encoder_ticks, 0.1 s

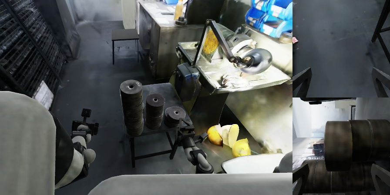R joints 33 -1 8 -99 76 21 -24, 506 -155 99, 98 18 -1, -1 0 -100, 89. L joints -12 4 26 -41 -23 -1 -15, 577 361 -1, 75 10 -66, -2 -98 -18, 89. Torso joints 553. Base. Camera 64 58 723, 72 -5 -69, -3 -100 4
2420,2035,2145,920,2915,2289,1777,89,1917,2089,2346,1582,1785,2034,1879,89,553,0,0,2048

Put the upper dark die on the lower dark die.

2417,2035,2145,921,2914,2288,1774,77,1917,2089,2346,1582,1785,2034,1879,89,553,0,0,2048
